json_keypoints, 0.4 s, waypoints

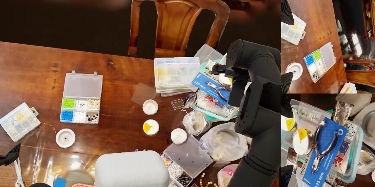R 578 -297 240, 26 0 -97, 9 100 2, 92. L 265 449 221, 75 -30 -59, -36 -93 2, 92. Camera -29 -44 1565, 35 4 -93, 12 -99 0
{"right": {"points": [546.8, -296.7, 355.8, 572.6, -352.7, 238.5, 582.6, -240.8, 241.2]}, "left": {"points": [174.8, 485.6, 290.8, 244.5, 396.8, 221.4, 285.5, 501.5, 219.6]}}

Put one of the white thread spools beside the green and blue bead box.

{"right": {"points": [544.0, -294.7, 351.6, 568.9, -351.0, 234.3, 578.2, -239.0, 236.4]}}
